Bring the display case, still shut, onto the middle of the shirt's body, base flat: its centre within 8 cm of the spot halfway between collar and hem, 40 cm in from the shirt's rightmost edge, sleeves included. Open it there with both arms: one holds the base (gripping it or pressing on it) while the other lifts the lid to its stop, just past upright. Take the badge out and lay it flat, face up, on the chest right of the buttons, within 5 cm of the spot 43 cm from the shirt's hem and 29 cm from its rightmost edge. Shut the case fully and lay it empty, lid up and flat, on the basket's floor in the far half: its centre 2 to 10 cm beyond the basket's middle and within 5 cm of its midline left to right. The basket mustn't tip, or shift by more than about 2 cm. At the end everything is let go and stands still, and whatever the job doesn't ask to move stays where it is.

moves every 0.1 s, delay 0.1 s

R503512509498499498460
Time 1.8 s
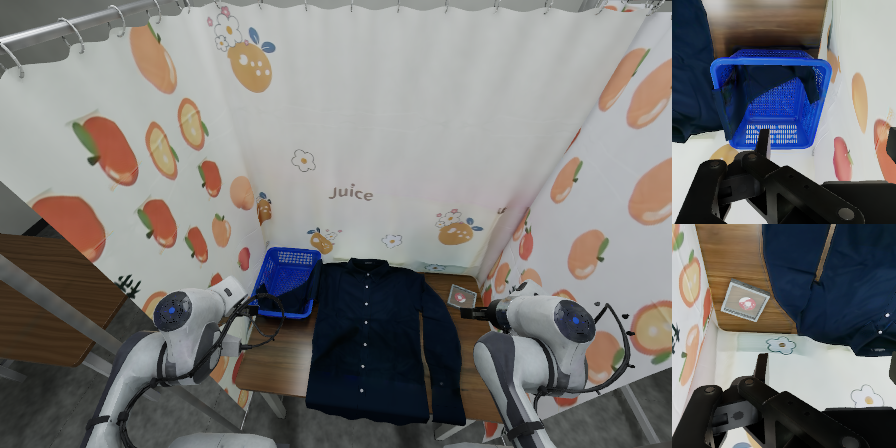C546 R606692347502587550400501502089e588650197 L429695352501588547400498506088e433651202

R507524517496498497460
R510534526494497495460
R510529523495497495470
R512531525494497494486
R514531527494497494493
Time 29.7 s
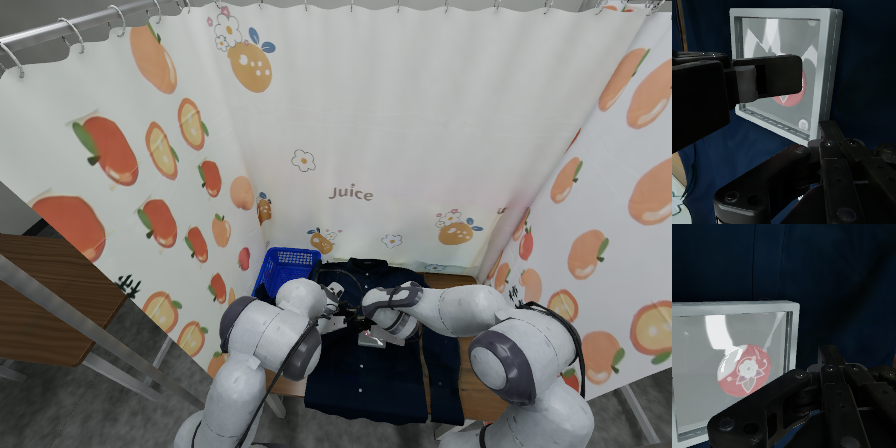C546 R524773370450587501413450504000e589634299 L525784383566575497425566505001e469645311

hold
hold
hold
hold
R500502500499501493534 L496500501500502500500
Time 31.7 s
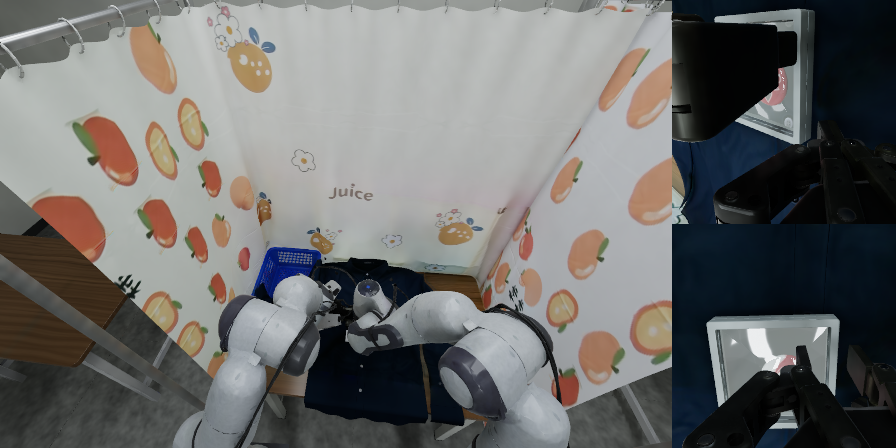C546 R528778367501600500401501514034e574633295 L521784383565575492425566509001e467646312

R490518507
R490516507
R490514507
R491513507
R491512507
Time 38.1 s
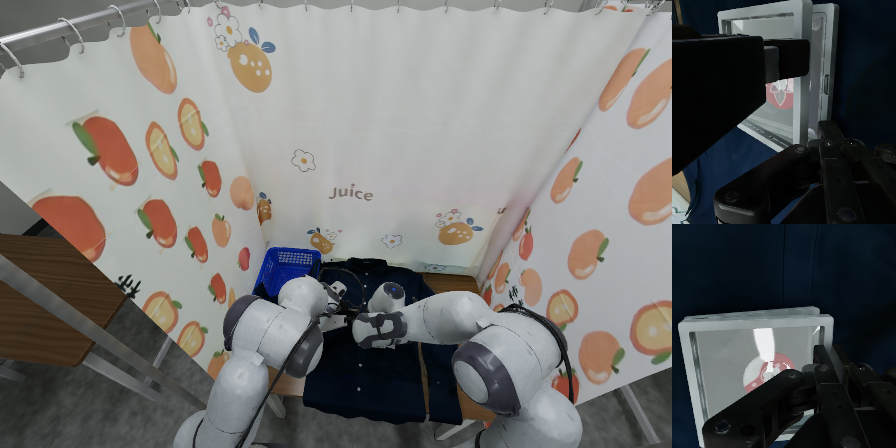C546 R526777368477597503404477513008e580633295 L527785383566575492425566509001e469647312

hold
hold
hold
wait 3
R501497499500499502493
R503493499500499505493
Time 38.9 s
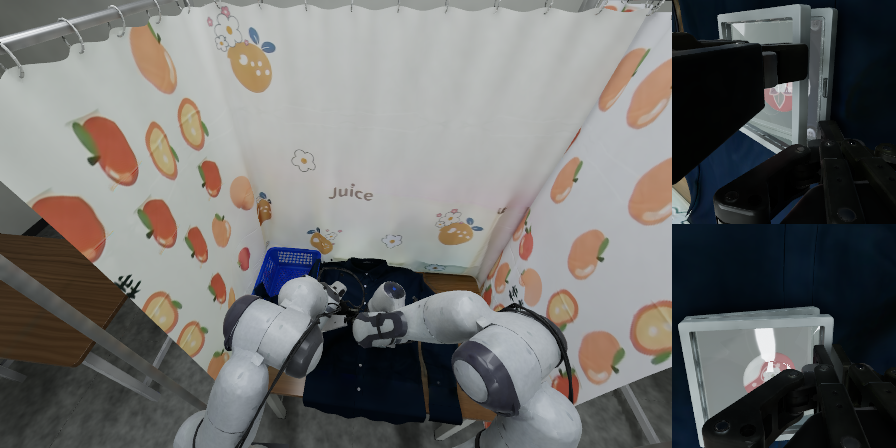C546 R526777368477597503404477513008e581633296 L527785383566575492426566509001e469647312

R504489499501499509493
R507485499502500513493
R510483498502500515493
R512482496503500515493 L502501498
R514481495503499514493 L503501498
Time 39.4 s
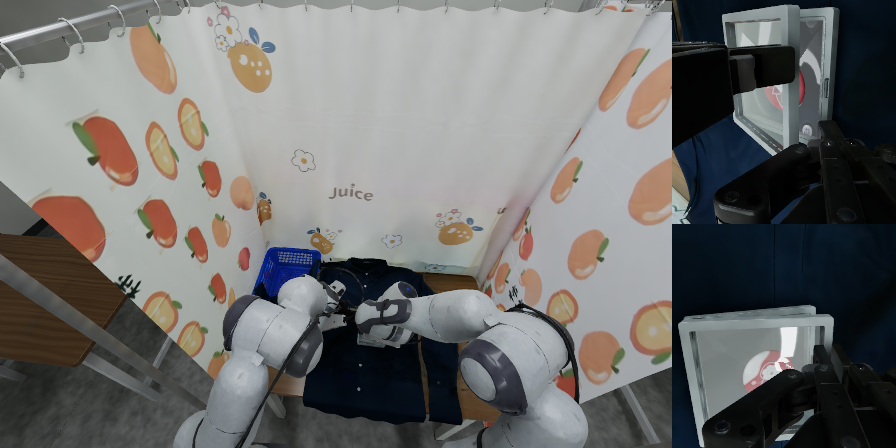C546 R527774369460592503409460513008e585632295 L526785383565575492425566510001e469647312

R515480494504499514493 L503501498
R515481494503499513493 L504501498
R515483494503500512493 L504501498
R514485493503500510493 L504501498
R513486493503500509493 L503501498
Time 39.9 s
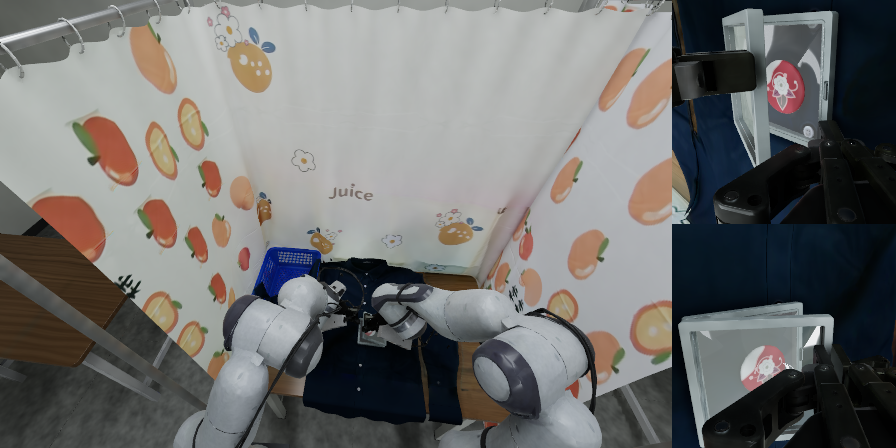C546 R529770369444583506418444511008e589631293 L526785383565575492425566510001e469647312

R511488493502500508493 L501500499
R509489493502500507493 L498500500
R507491494502500505493 L495498501
R505493494502500504493 L492497501
R504494494 L490496501
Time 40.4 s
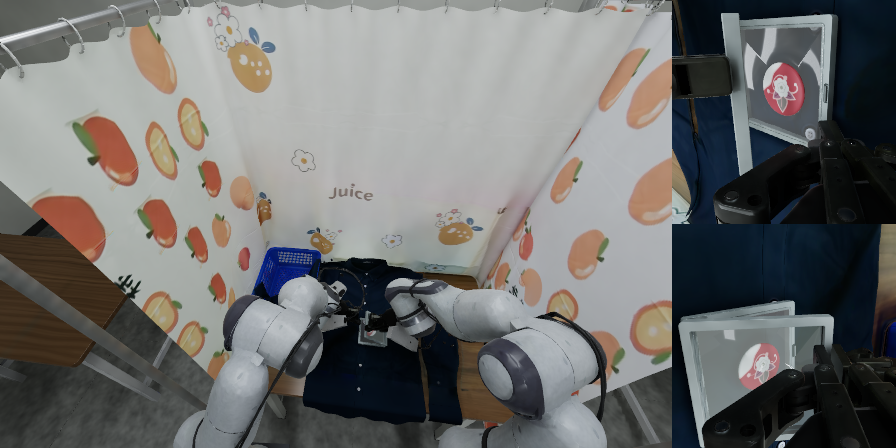C546 R531768369436576507425435510008e592630292 L526785383565575492425566510001e469647312

R503495494 L488494501
R504495494 L489494502
R504495494 L490494503
R505496494 L491494504
R506497494 L492495504
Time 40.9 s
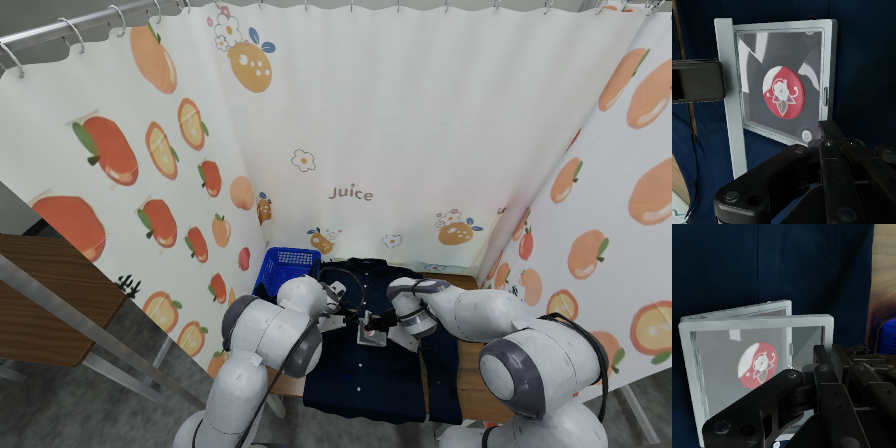C546 R531767369434575508426433510008e592630291 L525785382565576491425565510001e469646312

R505499495 L492495504
R503500497 L493495504
L495496502
L498497500
hold
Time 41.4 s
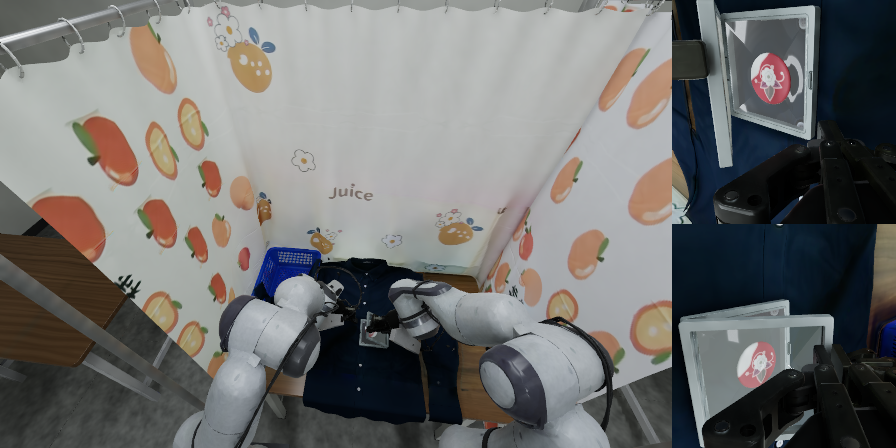C546 R533766367435575508425434509008e591629289 L523784383565576492425565510001e468646312

R499501502 L502500499
R499501502
R499501502
R499501502
R499501502
R499501502
R499501502
R499501502
R499501502
R499501502 L504493500
R499501502 L507485499
R499501502 L514485498
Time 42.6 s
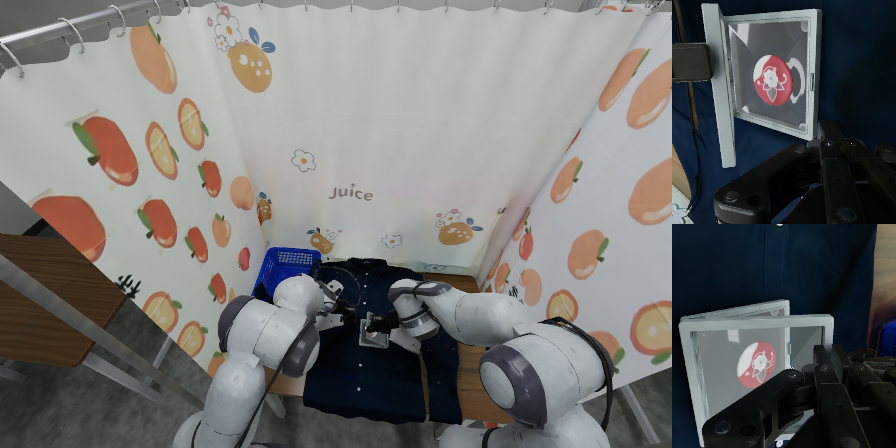C546 R533766367435575508425434509008e591629289 L523783383565575492425566510001e468645311

L521487498
L524492497
L525497497
L520503500
L514508503
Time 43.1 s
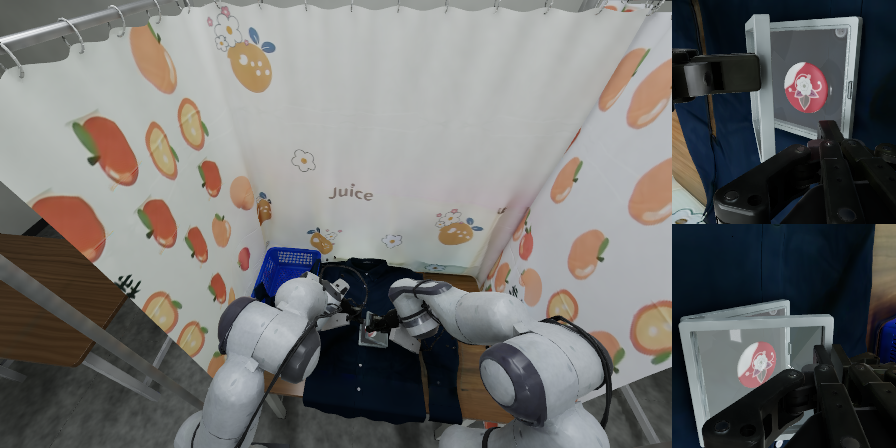C546 R532766368434575508426434510008e591629290 L530779381566575490426567511001e468644309

L508512505501497502500
L505516507501497502500
L504519506500497501500
L504521506500497501500
L505519507501497501500
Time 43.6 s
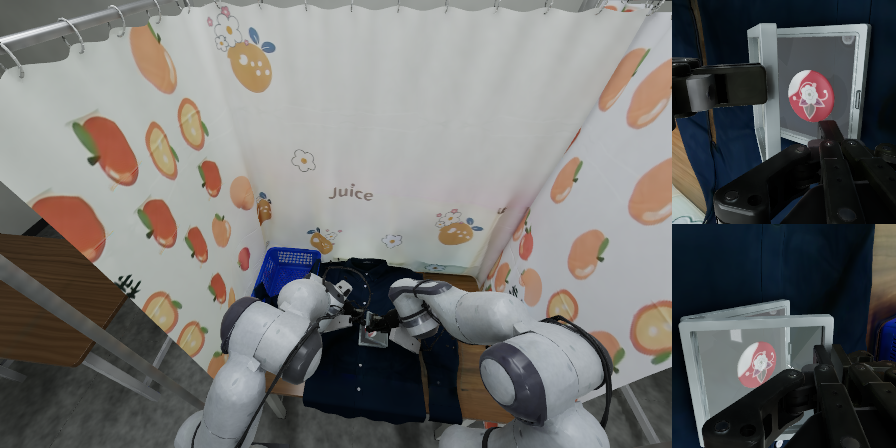C546 R532766368434575508426434510008e591629290 L531781379565575489426566511001e469645310

L505515508501497500500
R501499499500500500514 L506511508502497500500
R502498499500500500509 L506509508502497499500
R505498498500500496540 L506507508502497499500
R508498498500500492540 L505507508502497499500
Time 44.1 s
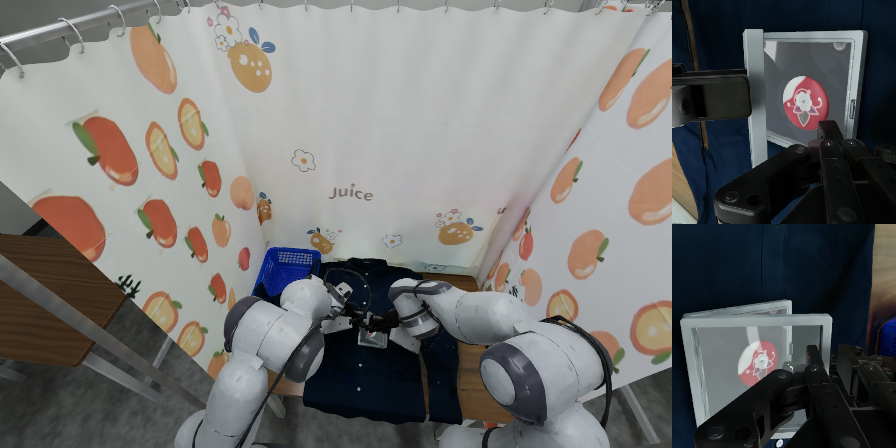C546 R532766368434575508426434510019e591629290 L531784379564576488425565510001e470646311

R510499497499500487540 L505507508502497499500
R509500496498500483540 L505507508502497499500
R508500495497500481535 L505507508502497499500
R508501494498500481522 L504507507502498500500
R508502494498501481509 L503506506
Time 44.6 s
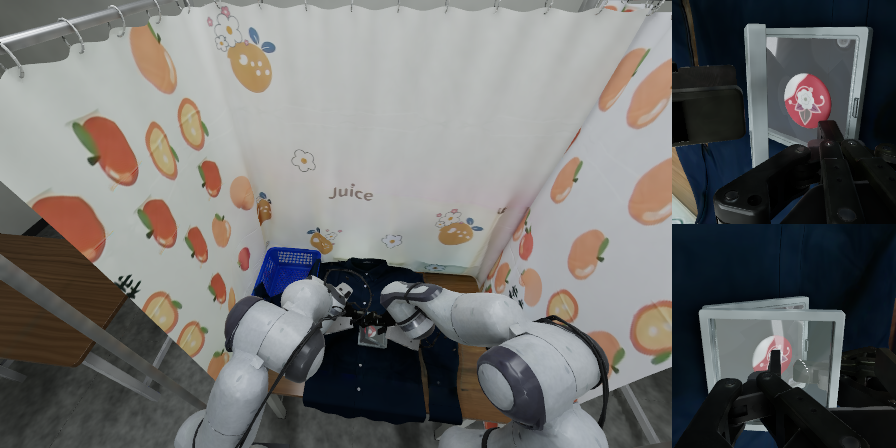C546 R534768368446584506417445510076e589629289 L532784379565576490425565509001e470646311

R509504494498501481500 L501504505
R509506493497501480500 L500502503
R508508493498501480500 L499502501
R505509493498502480500 L498502500
R503511494499502481500 L498502500
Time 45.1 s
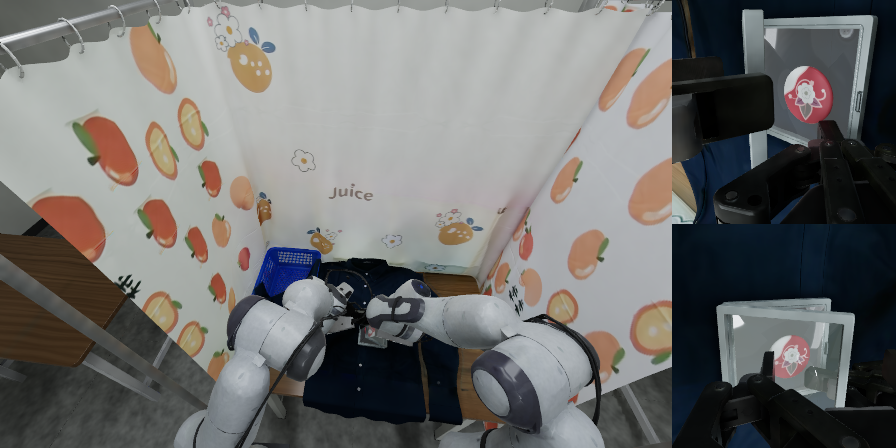C546 R535770368466594503407466511081e586629289 L533785381565575491425566509000e471647312

R503513495499502485500 L498502500
R503514497499501490500 L498502500
R503513499499501493500 L498502500
R505513501499501496500 L498502500
R504513502500501497500 L499502500
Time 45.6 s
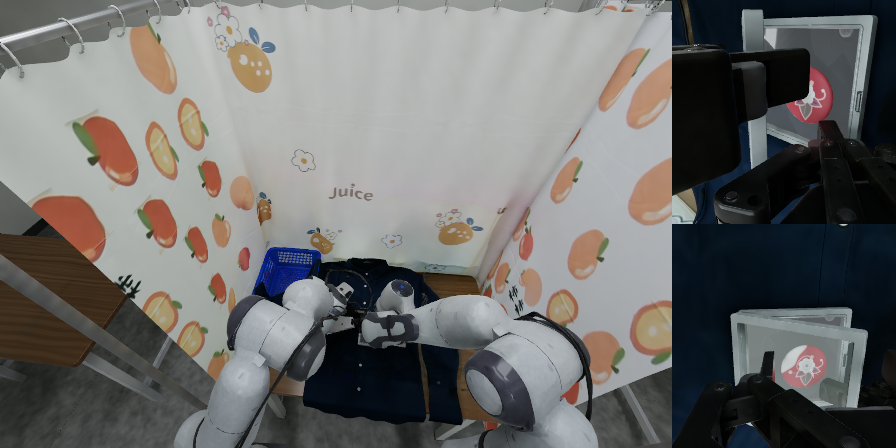C546 R535773366481598502402481512081e584630290 L533785381565575491425566509000e471647312

R503513502 L499502499
R502512501 L499502499
R501509500 L499502499
R500506500 L499502499
R500504501 L499501499
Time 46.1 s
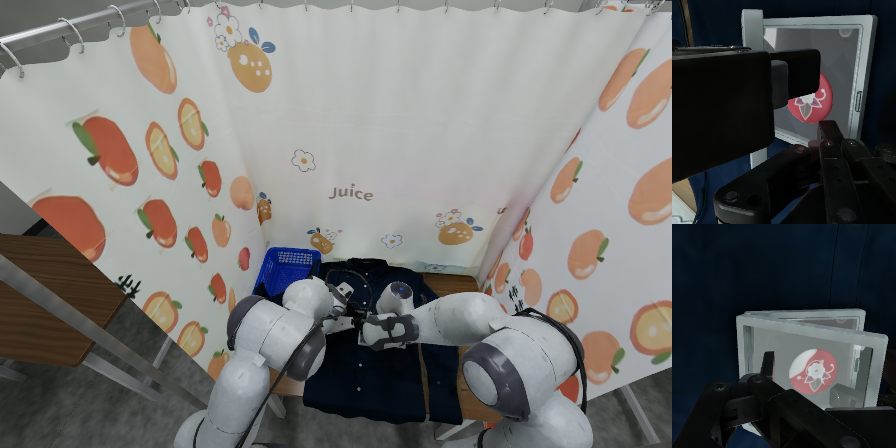C546 R536777366482598502402482512081e584631293 L533785381565575491425566509000e471647312

R500502501 L499501499
R501502501 L499501499
R501502501 L499501499
R500502501 L499501499
L499501499
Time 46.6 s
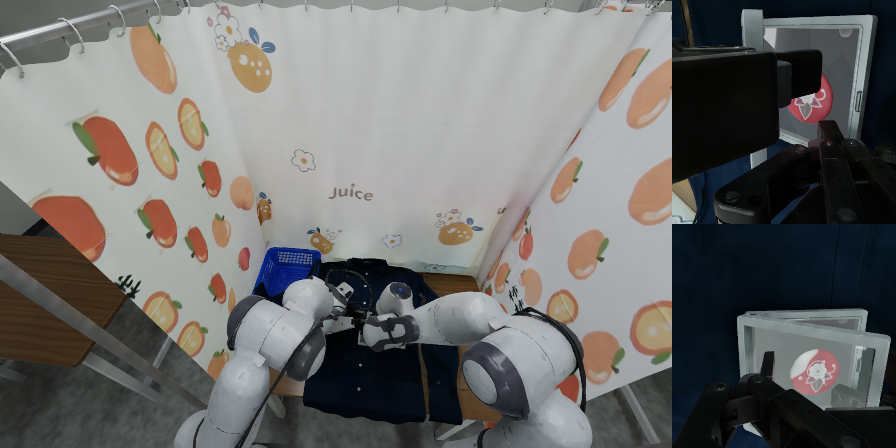C546 R536777367483599502402483512081e584631294 L533785381565575491425566509000e471647312

L499501499
L499501499
L499501499
L499501499
hold
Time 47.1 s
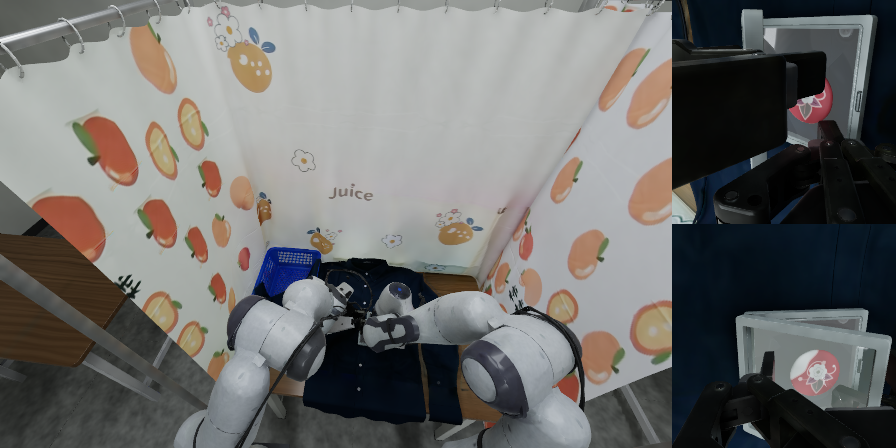C546 R536778367484599502402483513081e584632294 L533785381565576491425566509000e471647312

hold
R504501500
R507502501 L499500499
R512500500
R515497499
R521489500
R527482501
R533475503
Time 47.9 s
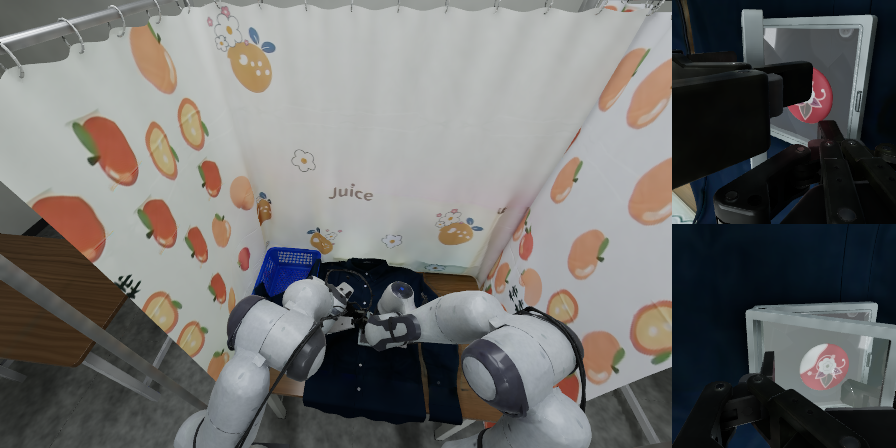C546 R539778368484599502402484513081e585631294 L533785381565576491425566509000e471647312

R536470503499499502500
R538469503499499504500
R537471504500499506500
R527478501500499505500
R524484499500499505500
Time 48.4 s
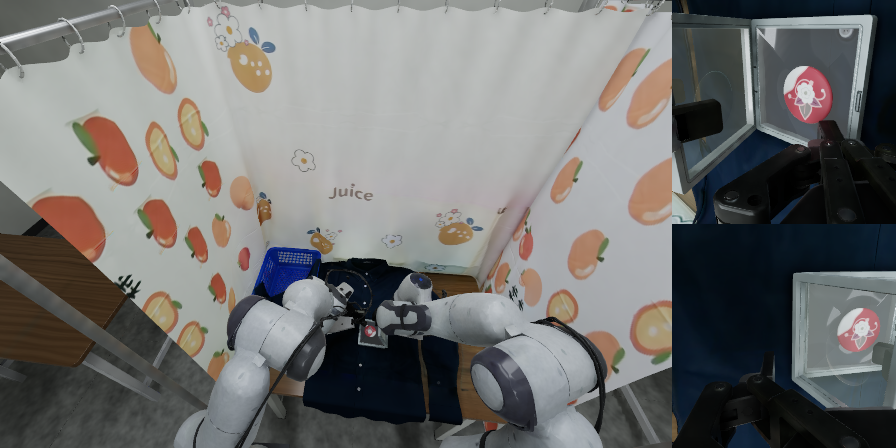C546 R552771373482598503403482513081e587629288 L533785381565576491425566509000e471647312

R521489497499499505500
R520491497499499506500
R519492497499499505500
R517492496500499504500
R514492495500499504500
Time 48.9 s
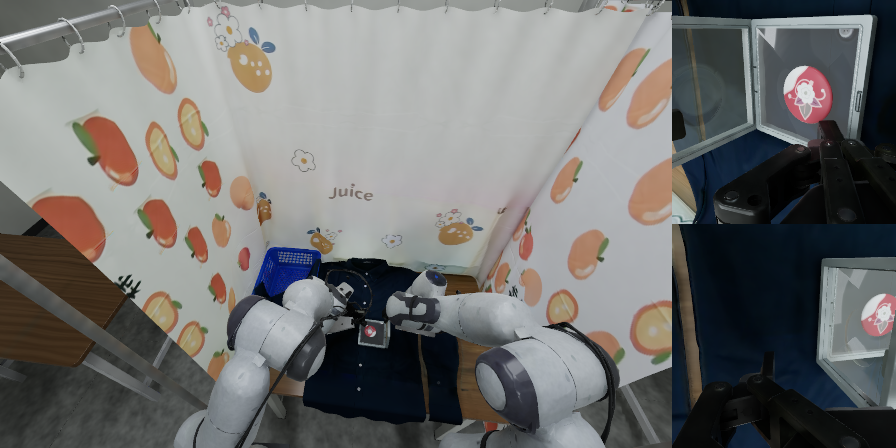C546 R560769374479598503403478513081e589628287 L533785381565576491425566509000e471647312

R511492493500499503500
R510492492500499503500
R510492492
R511492491
R510492491
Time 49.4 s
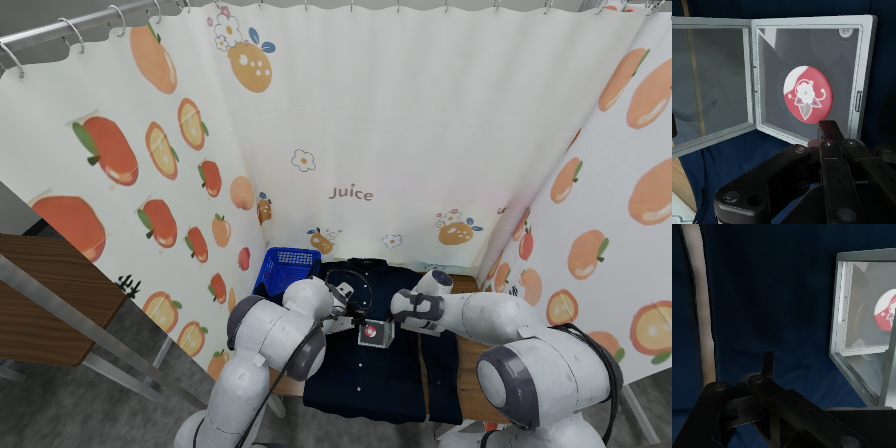C546 R564769375478597503403477513081e590628287 L533785381565576491425566509000e471647312

R507492490
R504492490
R503492490
R503492490
R503492490
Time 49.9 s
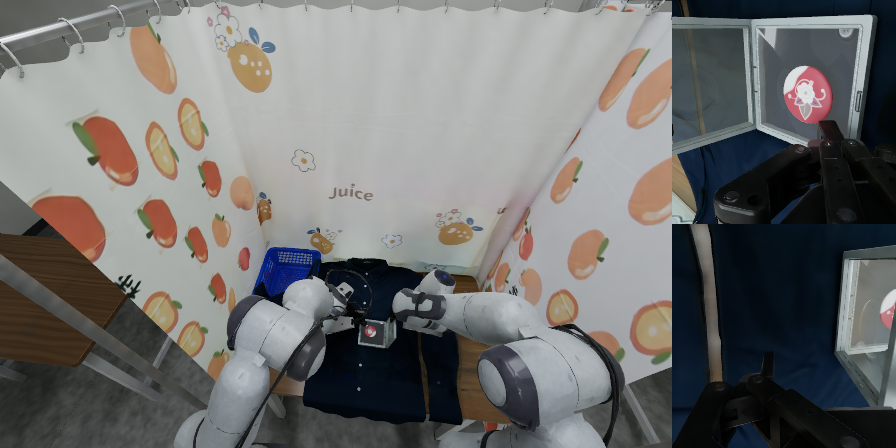C546 R565769374477597503404477513081e590628286 L533785381565576491425566509000e471647312

R503493491
R503495492
R503497494
R502500496
R502501498
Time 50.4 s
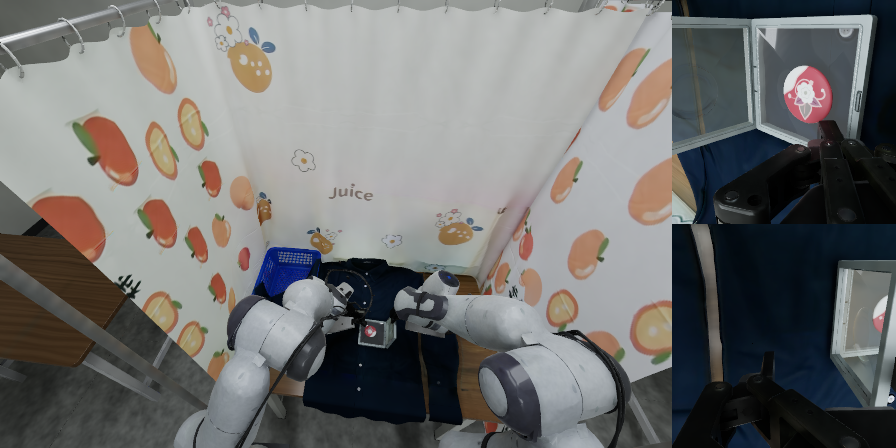C546 R566767372476597503404475512081e589627283 L533785381565576491425566510000e471647312

R501503500
R501503500
R501503501
R501503501
R501503501
R501503501
R501503501 L498500499
R501503501 L498500499
R501503501 L498500499
R498491501500492499500 L499492500
R496480501501485498500 L500483500
R492471501502478497500 L500477500
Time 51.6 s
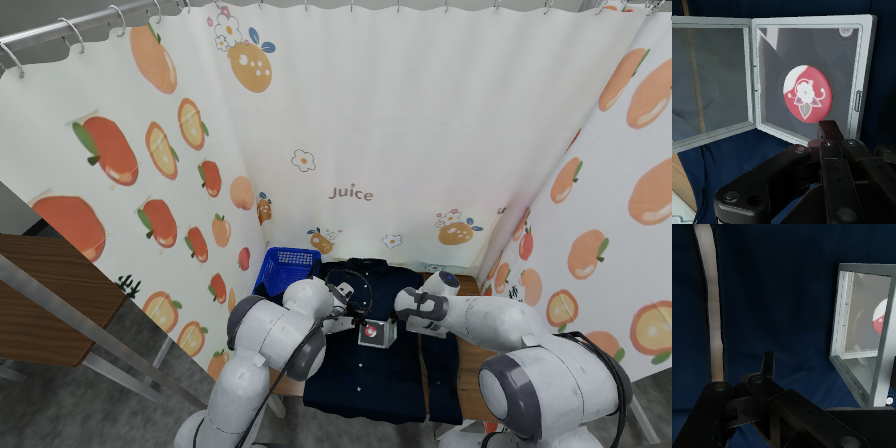C546 R566767372475597502404475509081e589626282 L533785381565576492425566510000e471647312

R490461504504475496500 L500472499
R483460505505474495483 L501471498
R477462506506473494483 L502470496
R468471505506473494485 L503472495
R460478505506473494500 L502474494
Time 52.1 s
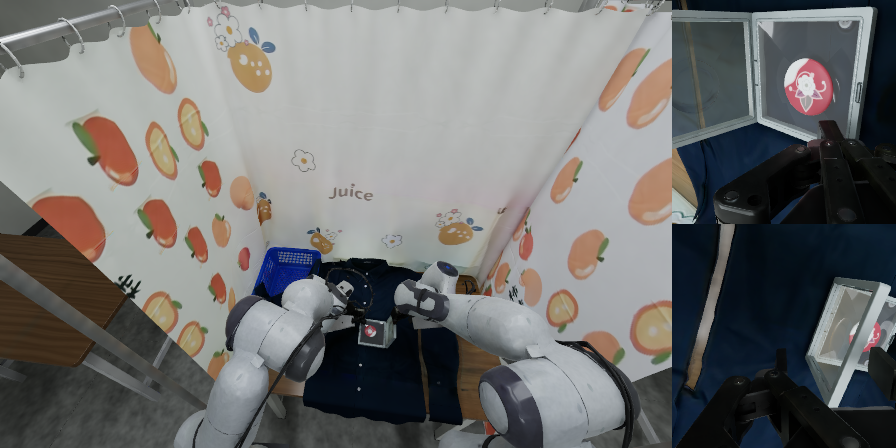C546 R563758371477597498405477479064e587625278 L532783382564576493424564511000e470647311

R454485505506472495500 L496476493498502499500
R452488506505472495500 L489476492498504499500
R451491507505472495500 L482477488498503498500
R451494509505473495500 L478476483497503498500
R453500510505473496500 L477478478497503497500
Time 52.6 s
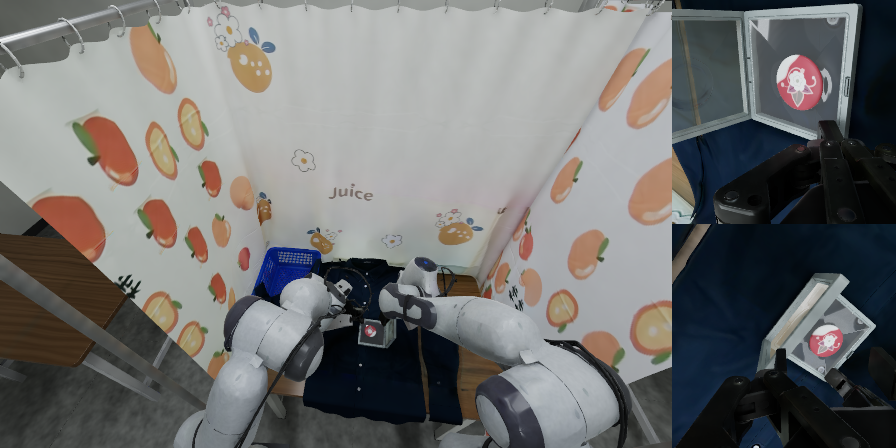C546 R551755371483599497416484447064e584625277 L529784383563578493423563511000e470646311

R456504510505473497500 L478478475498503496500
R462511511505472497500 L484482477498503496500
R467516512505472497500 L490485479498503496500
R473523512505473498500 L497487484498502496500
R476528512506473498500 L503489487498502495500
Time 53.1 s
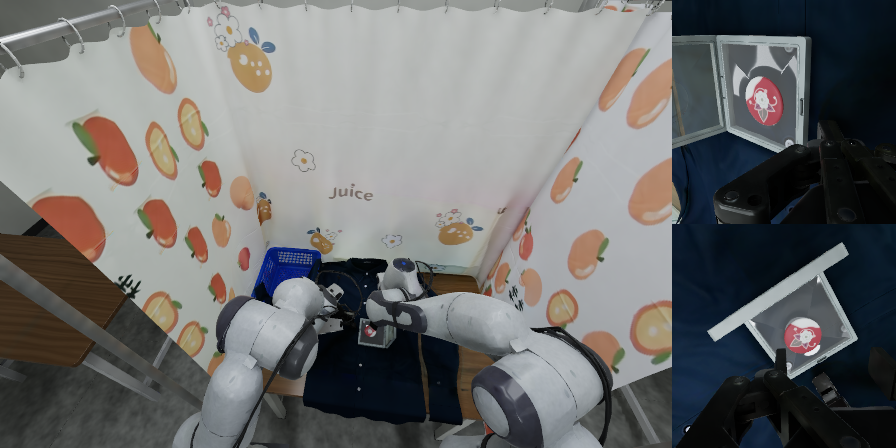C546 R542759371489599496438490422064e584627283 L521786379561578492422562511000e467644311

R479532512506473498500 L508490490499502495500
R480534511506473498500 L510492491499501495500
R481534510506473498500 L510492492498501495500
R482533510506475498500 L509492492498501495500
R483523511505482499500 L509492492498501496500
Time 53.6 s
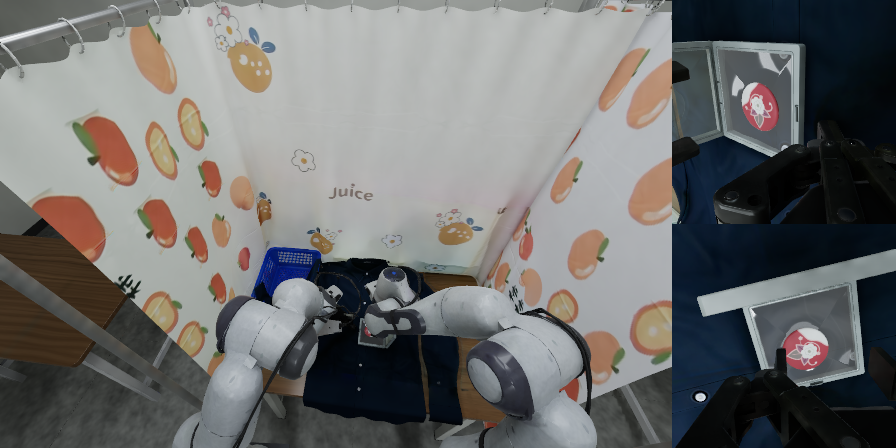C546 R541772371493600497467495406064e587631294 L520786378562578492423562512000e467644311

R483519511505487499500 L509492492498502496500
R483515511504490500500 L509492492498502496500
R483513512505492499500 L509492492498502496500
R482509511504494500500 L508492493498501496500
R482508511504496500500 L505492496499500497500
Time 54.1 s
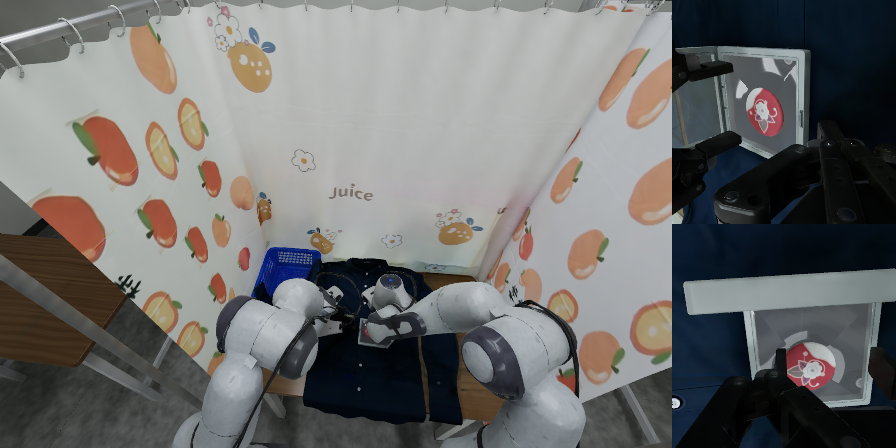C546 R541781371495600497481496402064e588635301 L522786377563577490424564512000e467644311

R482507511504497500500 L503493499
R483507511504498500500 L501493500
R483508511504498500500 L500494501
R483508511504499500500 L499494501
R483507511504499500500 L499494501
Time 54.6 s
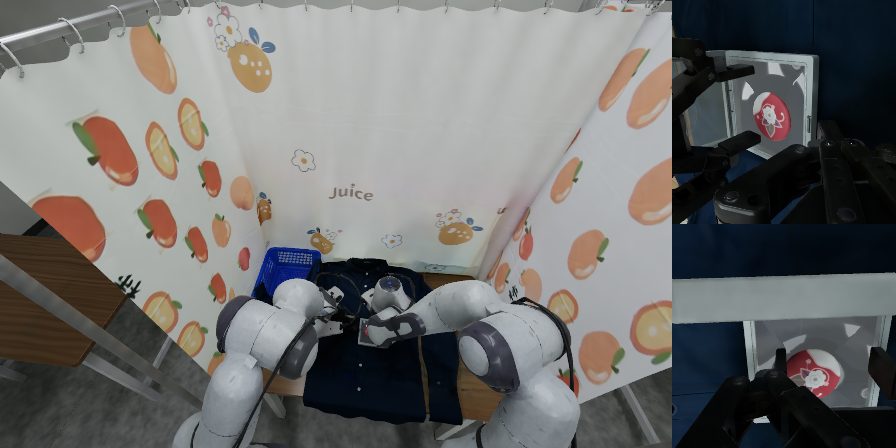C546 R541784371495600497484496401064e588637304 L523786376564576489425565511000e467644311

R483504510504500500500 L500494500
R482501510504500500500 L500496499
R482499510504500500500 L500498498
R482499510504500500500 L499499498
R482499510504500500500
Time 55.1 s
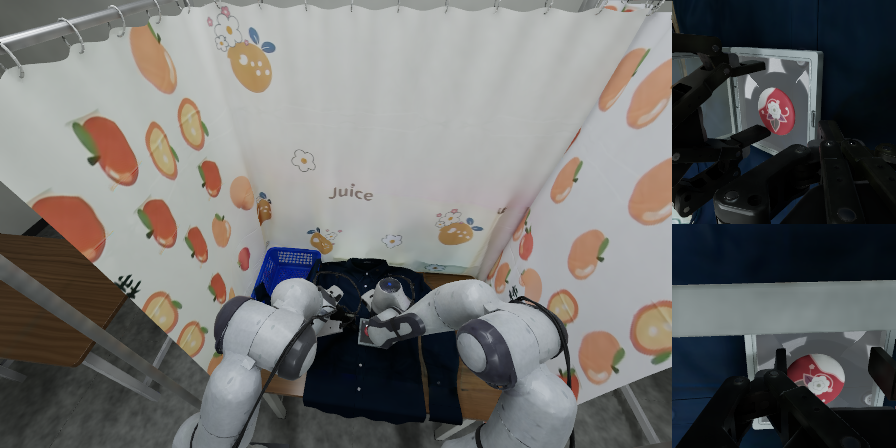C546 R541786371495600497484496401064e588638305 L523784376565575490425566512000e466644310

R482499509504500500500
R484500507
R489500505
R496500503
R501499502
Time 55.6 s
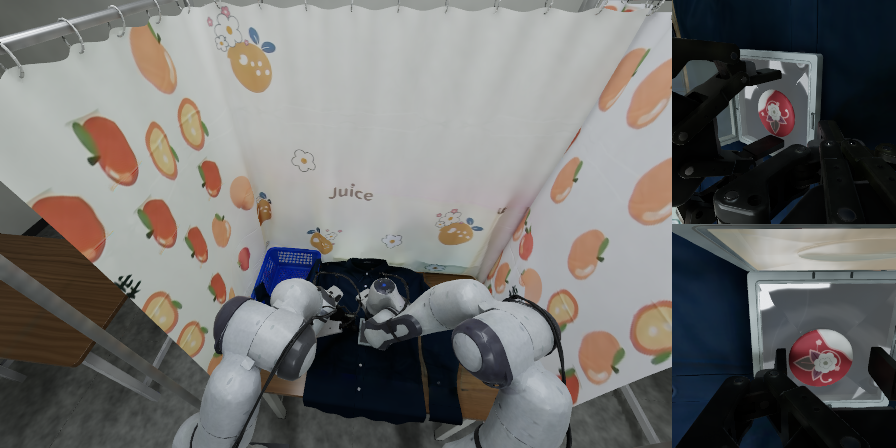C546 R536786373495600501485500401064e586639306 L522784376565575490425566511000e466643310

R503499501
R503499500
R502499499
hold
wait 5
R501499499500500500489
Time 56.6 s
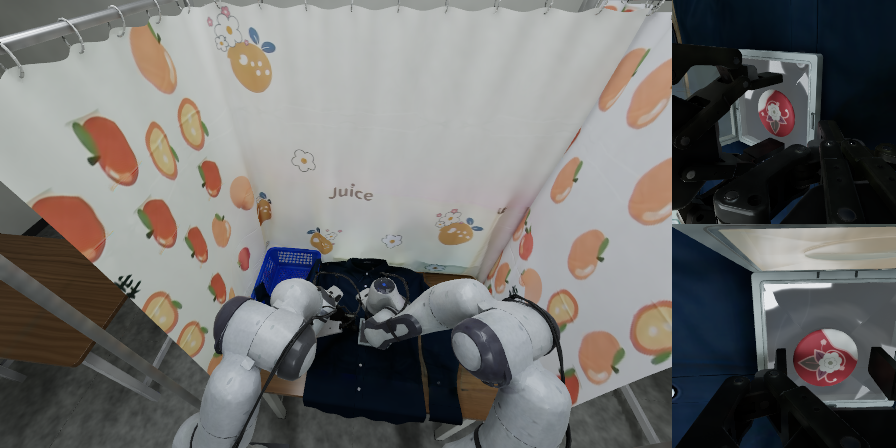C546 R536786374495600501484500401064e586639306 L522784376565575490425566511000e466643310

R501499499500500500489
R500499498500500500490
R500500496
R500500496
R500500496
R501500497
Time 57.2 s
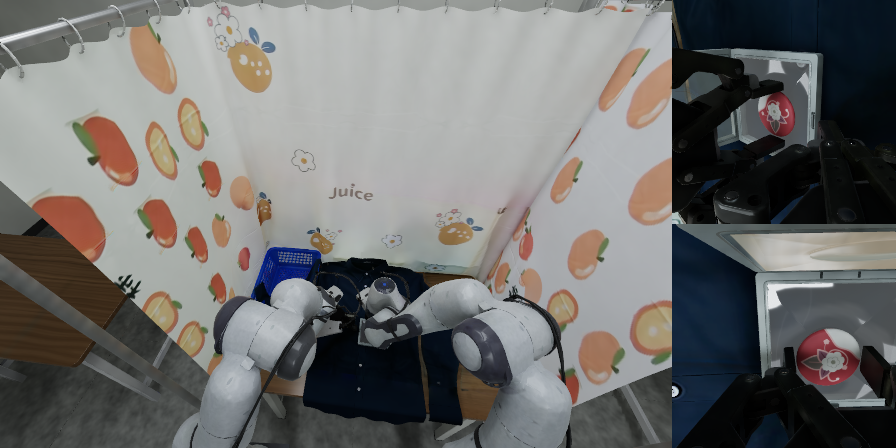C546 R537786374494600501484500401053e586639306 L522784376565575490425566511000e466643310

R501500497
R501500498
R501500498
R501500498499500499460
R501500498499500499460
R501501498499500499460
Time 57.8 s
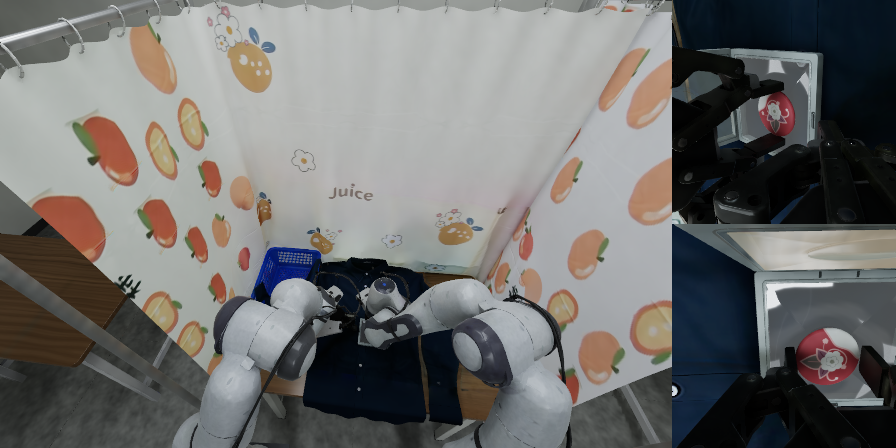C546 R537785374495600501484500401049e586639306 L522784376565575490425566511000e466643310

R500501499499500500460
R500501499500500500460
R500501500500500500460
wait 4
R500491500
R500481500
R501473500
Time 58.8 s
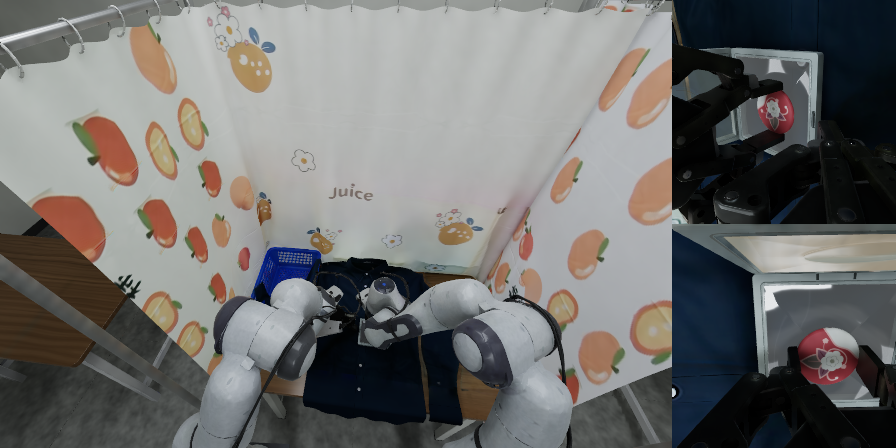C546 R537785374495600500485500401047e586638305 L522784376565575490425566511000e466643310

R502466502
R502470503
R502477502
R501485502
R499490502
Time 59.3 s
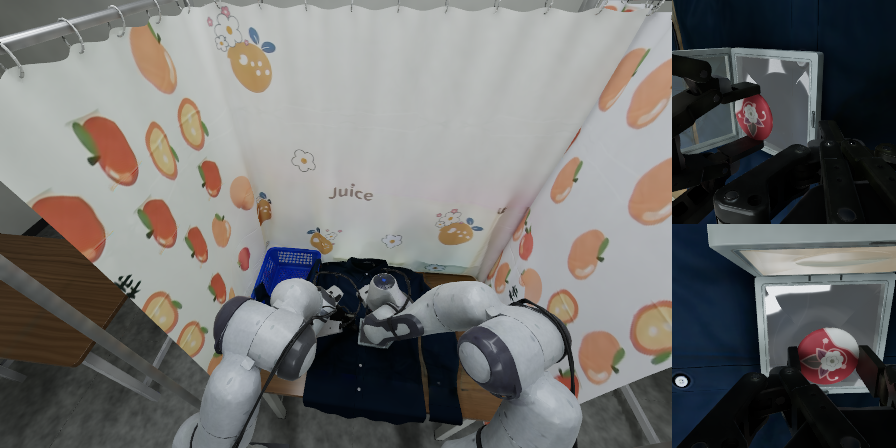C546 R538779373497600500483500401047e586635301 L522784376565575490425566511000e466643310

R498492503
R497492504
R498492504
R498493504
R499495503
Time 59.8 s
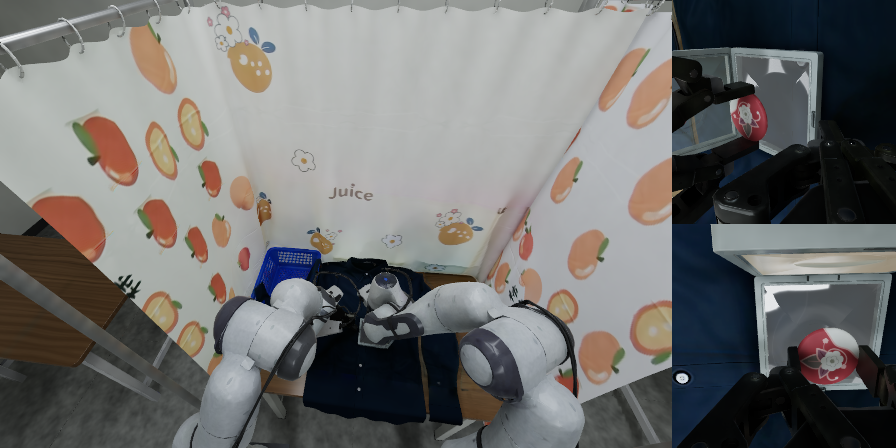C546 R538778373495600500484499401047e586634300 L522784376565575490425566512000e466643310

R499498501
hold
hold
R500502499
R500502499
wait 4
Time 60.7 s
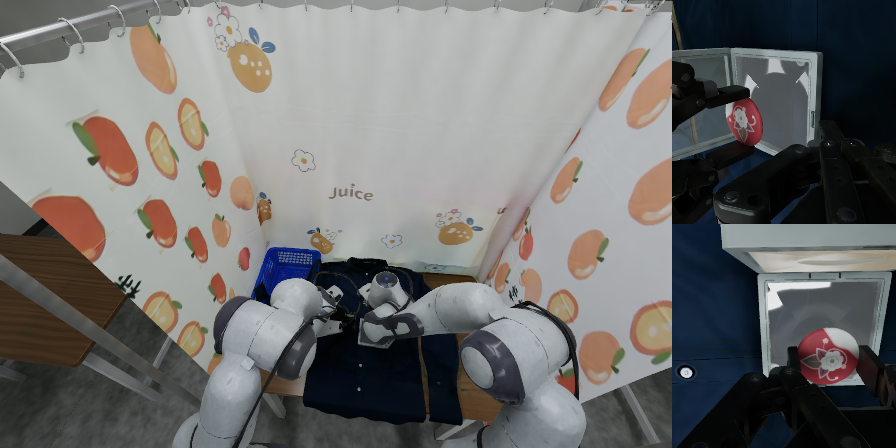C546 R538776373495600501484500401047e586634299 L522784376565576490425565511000e466643310

R502501516
R505502530
R507502540
R508504549
R508507554
R507510553
R507511554
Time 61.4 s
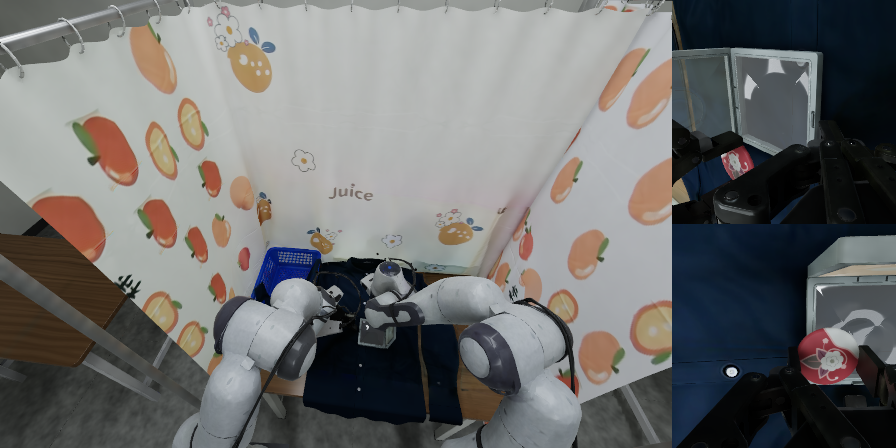C546 R541775385494600502483501401047e588637303 L522784376565576490425565511000e466643310

R508512555
R509511552
R517515549499498497490
R524518544500498497490
R524519536500498496490
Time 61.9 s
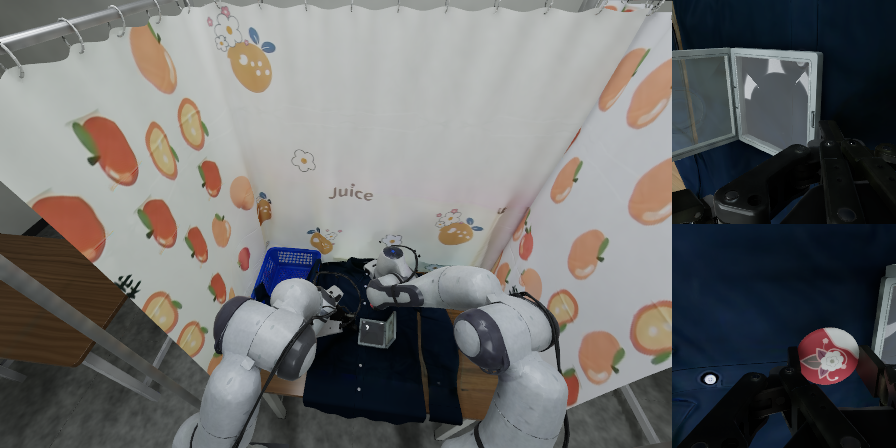C546 R544776401492600501483499401047e590643312 L522784376565576490425565511000e466643310

R525520526500498496490
R524520518500498496490
R523519513500498496490
R522517511500498496490
R519515510500498497490
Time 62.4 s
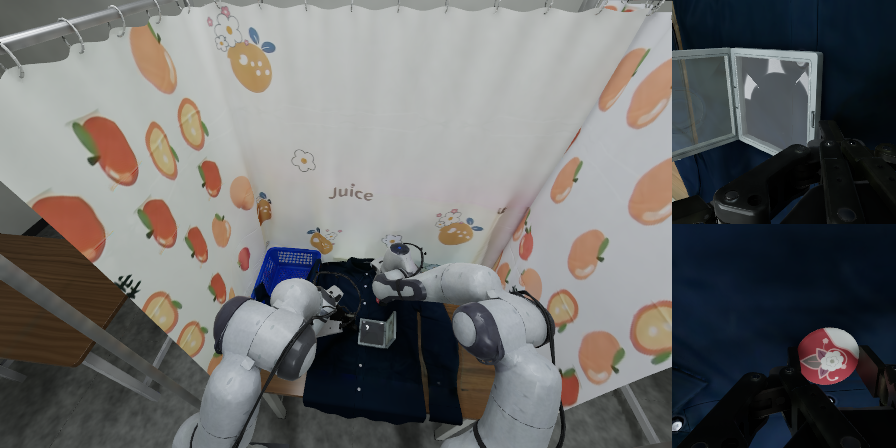C546 R552780407492600500483499402047e593648317 L522784376565576490425565511001e466643310

R515513510501498497490
R511514510501498497490
R509516510501498497490
R507518510501498497490
R507519510502498497490
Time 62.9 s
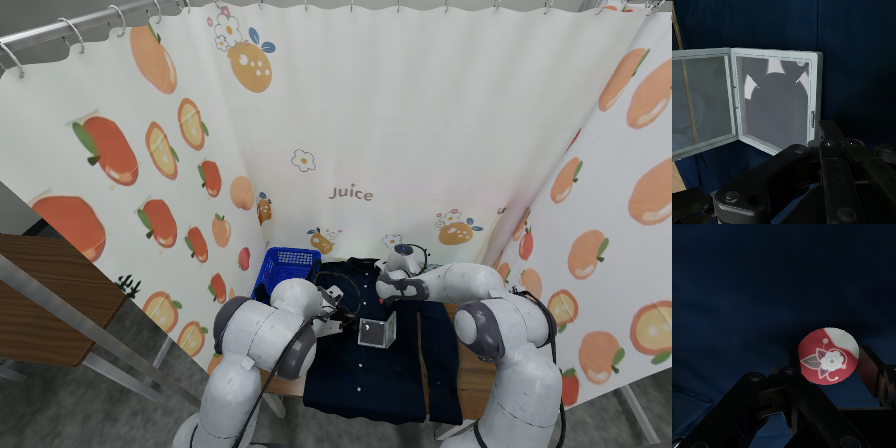C546 R555782407492600499483497402047e594649318 L522784376565576490425565511000e466643310

R506517511502498497490
R506515510502498497490
R505512510502498496490
R505510510502498496490
R505509510502498496490
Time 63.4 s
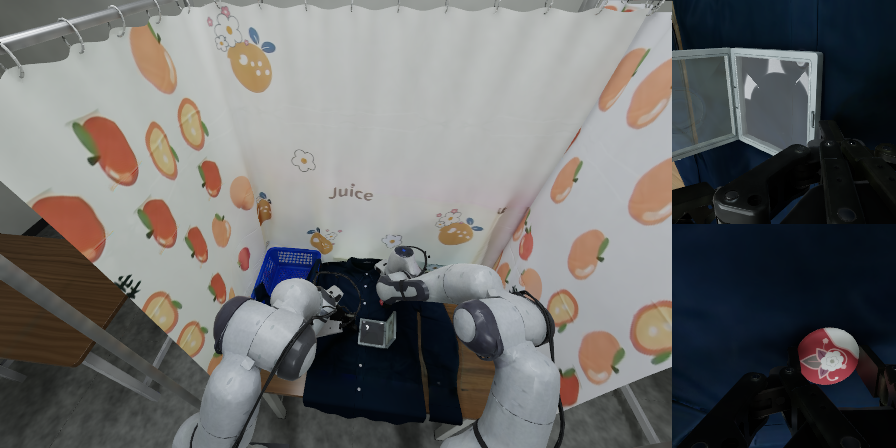C546 R556785407492600499483498401047e595650319 L522784376565576490425565511001e466643310

R505508510502499497490
R503508509501499497490
R501507506
R499504503
R498501501
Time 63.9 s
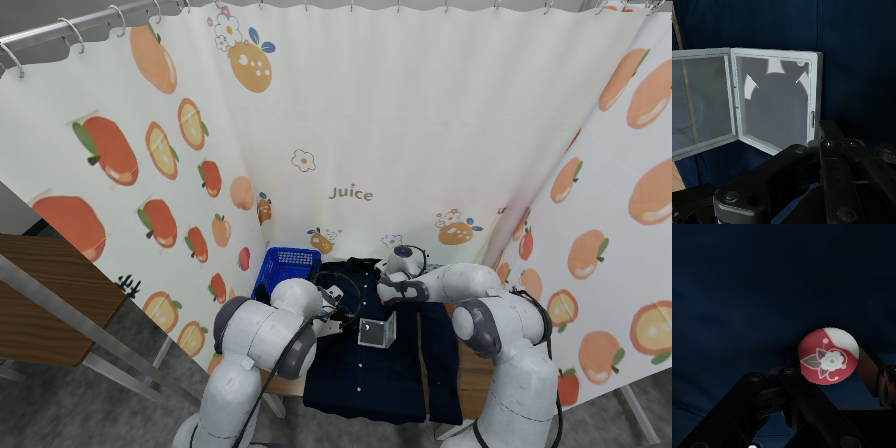C546 R557787410494600500485500401047e595652320 L522784376565576490425565511000e466643310

hold
R501500497
R501500497
R502500497
R502500497
R502500497
R502500497
R501500497
R501500497
R501499498500500500519
